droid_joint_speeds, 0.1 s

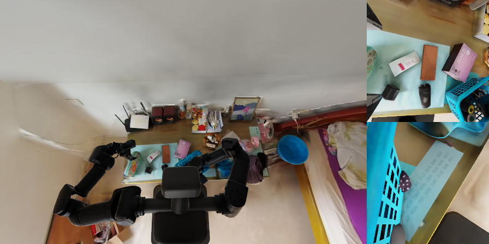R joints -68 -28 129 -107 56 -17 72, 239 -153 36, 19 -30 -93, -51 78 -36, 15. L joints 28 70 12 -126 13 32 -65, 324 312 240, 8 -49 -87, -99 -17 0, 90. Camera 56 -3 1396, 39 -2 -92, -3 -100 1

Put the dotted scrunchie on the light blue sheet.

[-0.18, -0.08, -0.08, -0.32, -0.19, -0.03, 0.22, 0.92, 0.00, 0.00, 0.00, 0.00, 0.00, 0.00, 0.00, 0.16]
